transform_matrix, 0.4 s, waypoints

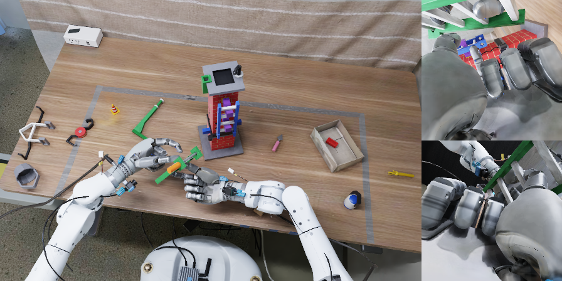R 422 86 188, -5 83 55, 11 -54 83, 43, tips -53 -136 235, -50 -190 235, -20 -143 134, 1 -143 131, 21 -149 124. L 471 84 197, -11 -99 -1, 89 -9 -45, 21, tips -63 150 218, -62 178 218, -32 149 122, -11 151 120, 9 156 112. Camera 32 -62 1116, 47 6 -88, 12 -99 0
right matrix: -0.993 0.110 -0.048 0.422 -0.101 -0.543 0.834 0.086 0.066 0.833 0.550 0.188; gripper: 0.043; thumb: -0.053 -0.136 0.235; index: -0.050 -0.190 0.235; middle: -0.020 -0.143 0.134; ring: 0.001 -0.143 0.131; little: 0.021 -0.149 0.124
left matrix: -0.445 0.889 -0.110 0.471 0.058 -0.094 -0.994 0.084 -0.894 -0.448 -0.009 0.197; gripper: 0.021; thumb: -0.063 0.150 0.218; index: -0.062 0.178 0.218; middle: -0.032 0.149 0.122; ring: -0.011 0.151 0.120; little: 0.009 0.156 0.112

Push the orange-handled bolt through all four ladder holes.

right matrix: -0.989 0.036 0.145 0.468 0.133 -0.231 0.964 -0.024 0.068 0.972 0.224 0.117; gripper: 0.000; middle: -0.020 -0.142 0.135
left matrix: -0.305 0.917 0.257 0.463 -0.198 0.203 -0.959 0.050 -0.932 -0.343 0.120 0.177; gripper: 0.028; thumb: -0.064 0.148 0.218; index: -0.064 0.181 0.219
